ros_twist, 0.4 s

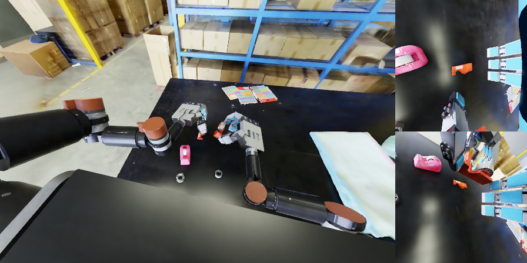R 532 -33 146, 16 55 -82, -90 43 12, 67, tips -99 -51 144, -129 -154 145, -84 -144 139, -56 -159 135. L 586 95 112, -1 -19 -98, 93 36 -8, 86, tips -102 51 143, -123 152 144, -96 171 143, -65 181 139. Base. Head 12 52. Camera 129 13 650, 61 14 -78, 21 -98 -1

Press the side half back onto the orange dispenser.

right_twist: {linear: {x: 0.000, y: 0.000, z: 0.000}, angular: {x: 0.00, y: 0.00, z: 0.00}}
right_gripper: {position: 0.065}
right_thumb: {thumb_x: 0.000, thumb_y: 0.000, thumb_z: 0.000}
right_index: {index_x: 0.000, index_y: 0.000, index_z: 0.000}
right_middle: {middle_x: 0.000, middle_y: 0.000, middle_z: 0.000}
right_ring: {ring_x: 0.000, ring_y: 0.000, ring_z: 0.000}
left_twist: {linear: {x: 0.021, y: 0.043, z: -0.096}, angular: {x: 0.76, y: -0.12, z: -0.19}}
left_gripper: {position: 0.102}
left_thumb: {thumb_x: -0.001, thumb_y: -0.008, thumb_z: 0.003}
left_index: {index_x: -0.016, index_y: 0.025, index_z: -0.001}
left_middle: {middle_x: -0.015, middle_y: 0.026, middle_z: -0.002}
left_ring: {ring_x: -0.015, ring_y: 0.027, ring_z: 0.000}
cmd_vel: {linear: {x: 0.000, y: 0.000}, angular: {z: 0.000}}
head: {pan: 0.00, tilt: 0.00}
